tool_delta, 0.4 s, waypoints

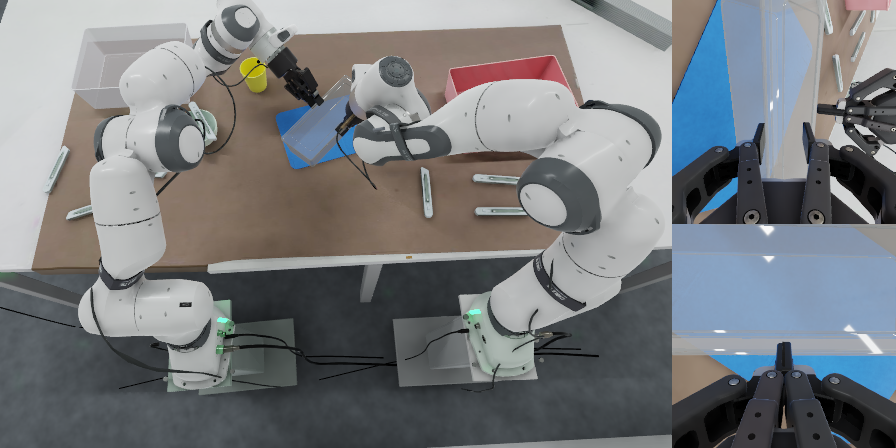R 10 944 668, -30 91 28, 63 -3 77, 0. L -73 940 743, 63 59 -50, 46 -81 -37, 40. Camera 1026, -2 93 37, 100 2 0

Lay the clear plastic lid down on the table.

R500500499500500500499 L500511495501500500501
